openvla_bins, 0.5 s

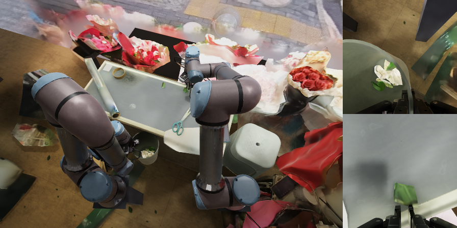R 117 -183 1242, 2 47 88, -73 -60 33, 13. L -244 208 1148, 9 46 88, -98 18 0, 5. Camera 1033, -2 -46 -89

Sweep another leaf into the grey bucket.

87 167 108 129 128 130 42 128 128 128 128 128 128 2
